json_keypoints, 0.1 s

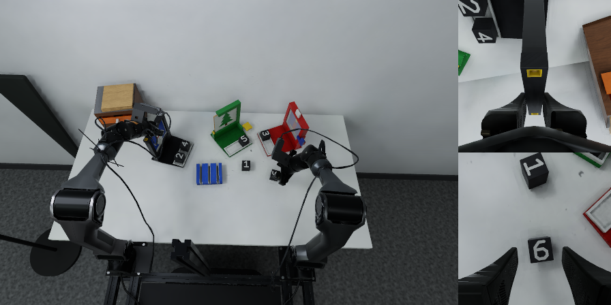R 322 -237 72, 17 34 -93, 93 -36 4, 52. L 444 246 182, 65 -18 -74, 28 96 1, 19. Camera -98 -50 1001, 47 1 -88, 3 -100 1
{"right": {"points": [300.8, -277.5, 183.4, 288.3, -224.1, 70.9, 355.0, -250.1, 73.9]}, "left": {"points": [365.7, 268.1, 271.1, 449.1, 265.0, 182.6, 438.1, 227.2, 182.3]}}

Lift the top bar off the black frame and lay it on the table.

{"right": {"points": [275.1, -270.1, 188.1, 299.1, -210.2, 80.7, 352.8, -257.6, 90.6]}, "left": {"points": [362.8, 272.6, 287.7, 443.4, 260.6, 199.0, 437.9, 241.4, 198.9]}}
